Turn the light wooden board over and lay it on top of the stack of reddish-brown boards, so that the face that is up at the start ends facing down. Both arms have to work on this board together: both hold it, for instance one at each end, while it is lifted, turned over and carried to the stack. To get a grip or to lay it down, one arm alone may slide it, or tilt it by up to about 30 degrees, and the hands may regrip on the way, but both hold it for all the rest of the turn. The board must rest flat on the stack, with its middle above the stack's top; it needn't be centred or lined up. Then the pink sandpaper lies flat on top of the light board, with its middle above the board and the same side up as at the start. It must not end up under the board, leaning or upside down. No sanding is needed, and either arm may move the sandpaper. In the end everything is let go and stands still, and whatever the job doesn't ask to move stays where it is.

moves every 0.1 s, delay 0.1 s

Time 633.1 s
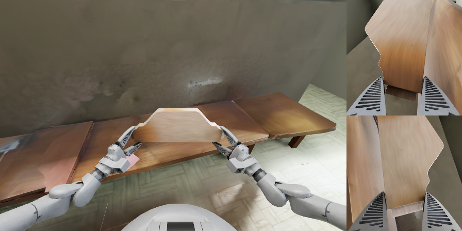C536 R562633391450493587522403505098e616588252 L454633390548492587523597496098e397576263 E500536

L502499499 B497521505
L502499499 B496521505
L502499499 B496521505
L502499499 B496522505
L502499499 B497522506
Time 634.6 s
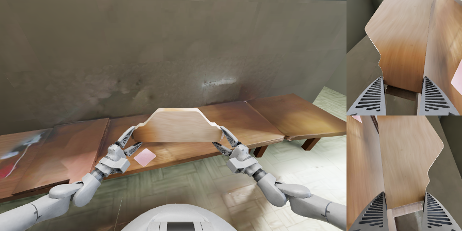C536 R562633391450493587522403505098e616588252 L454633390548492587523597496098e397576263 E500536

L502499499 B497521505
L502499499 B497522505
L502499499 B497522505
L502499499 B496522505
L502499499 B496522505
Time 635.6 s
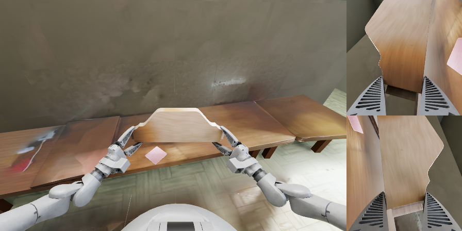C536 R562633391450493587522403504098e616588252 L454633390548492587523597496098e397576263 E500536

L502499499 B496521505
L502499499 B496522505
L502499499 B496522506
L502499499 B496522506
L502499499 B496522506
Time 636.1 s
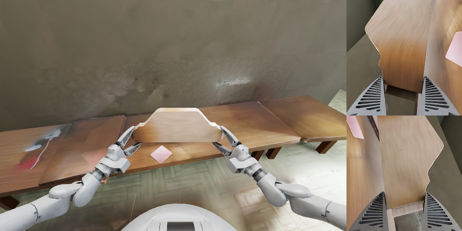C536 R562633391450493587522403504098e616588252 L454633390548492587523597496098e397576263 E500536

L502499499 B496521505
L502499499 B496521505
L502499499 B496521505
L502499499 B496521505
L502499499 B496522506
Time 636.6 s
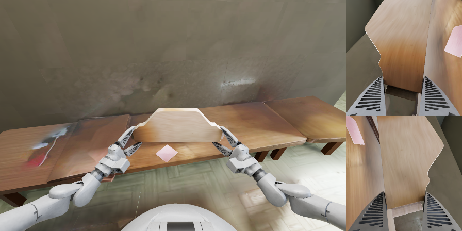C536 R562633391450493587522403504098e616588252 L454633390548492587523597496098e397576263 E500536

L502499499 B495522506
L502499499 B495522506
L502499499 B495522505
L502499499 B495521505
L502499499 B495521505
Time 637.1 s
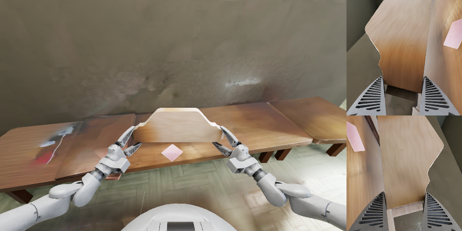C536 R562633391450493587522403504098e616588252 L454633390548492587523597496098e397576263 E500536

L502499499 B495521505
L502499499 B494521505
L502499499 B494521506
L502499499 B494521506
L502499499 B494521506
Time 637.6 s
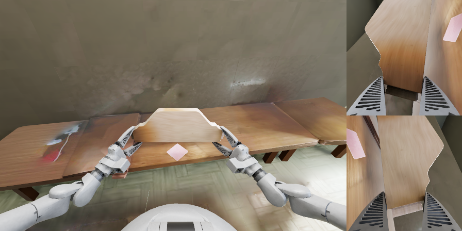C536 R562633391450493587522403504098e616588252 L454633390548492587523597496098e397576263 E500536

L502499499 B494521505
L502499499 B493521505
L502499499 B493521505
L502499499 B493521505
L502499499 B493521505
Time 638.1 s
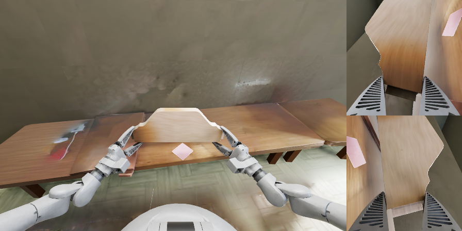C536 R562633391450493587522403504098e616588252 L454633390548492587523597496098e397576263 E500536

L502499499 B493521506
L502499499 B493521506
L502499499 B494521505
L502499499 B494521505
L502499499 B494521505
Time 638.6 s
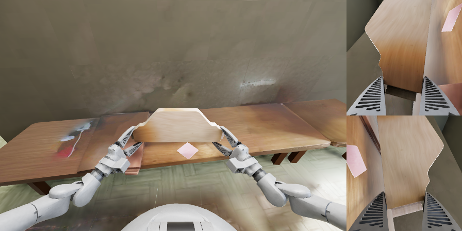C536 R562633391450493587522403504098e616588252 L454633390548492587523597496098e397576263 E500536

L502499499 B493521506
L502499499 B493521506
L502499499 B493521505
L502499499 B493521505
L502499499 B493521505
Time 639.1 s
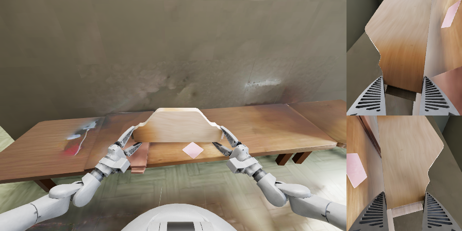C536 R562633391450493587522403504098e616588252 L454633390548492587523597496098e397576263 E500536

L502499499 B494521506
L502499499 B494521506
L502499499 B494521506
L502499499 B493521505
L502499499 B493521505
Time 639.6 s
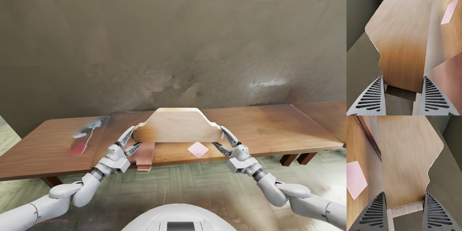C536 R562633391450493587522403504098e616588252 L454633390548492587523597496098e397576263 E500536

L502499499 B493521505
L502499499 B493522505
L502499499 B494522505
L502499499 B494522506
L502499499 B494521506
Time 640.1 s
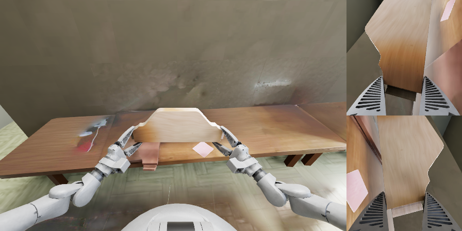C536 R562633391450493587522403504098e616588252 L454633390548492587523597496098e397576263 E500536

L502499499 B493521506
L502499499 B493521505
L502499499 B493521505
L502499499 B493521505
L502499499 B494521505
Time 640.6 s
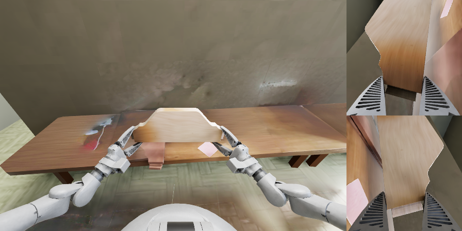C536 R562633391450493587522403504098e616588252 L454633390548492587523597496098e397576263 E500536

L502499499 B494521505
L502499499 B494521505
L502499499 B493521506
L502499499 B493521506
L502499499 B493521506
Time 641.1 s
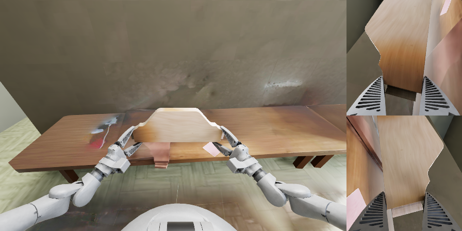C536 R562633391450493587522403504098e616588252 L454633390548492587523597496098e397576263 E500536

L502499499 B493521505
L502499499 B494522505
L502499499 B494522505
L502499499 B494522505
L502499499 B493521506
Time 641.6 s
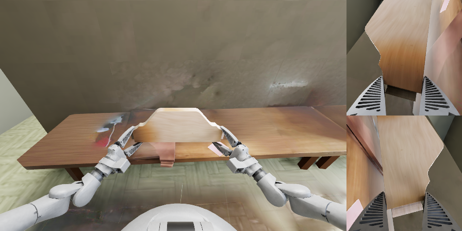C536 R562633391450493587522403504098e616588252 L454633390548492587523597496098e397576263 E500536

L502499499 B493521506
L502499499 B493521505
L502499499 B493521505
L502499499 B494521505
L502499499 B494521505
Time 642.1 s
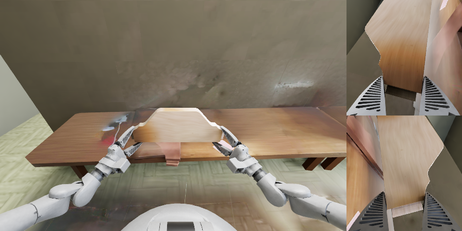C536 R562633391450493587522403504098e616588252 L454633390548492587523597496098e397576263 E500536

L502499499 B494521506
L502499499 B494521506
L502499499 B493521506
L502499499 B493522505
L502499499 B493522505
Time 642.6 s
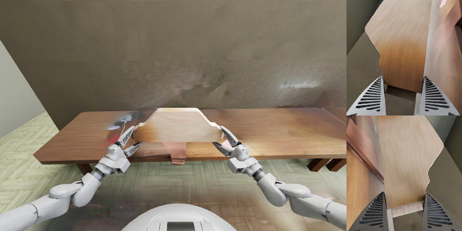C536 R562633391450493587522403504098e616588252 L454633390548492587523597496098e397576263 E500536

L502499499 B493522505
L502499499 B494522505
L502499499 B494521506
L502499499 B494521506
L502499499 B494521506
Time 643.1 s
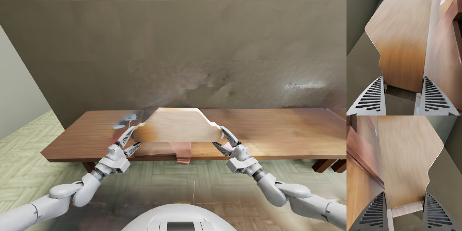C536 R562633391450493587522403504098e616588252 L454633390548492587523597496098e397576263 E500536

L502499499 B493521505
L502499499 B493521505
L502499499 B493521505
L502499499 B494521505
L502499499 B494521506
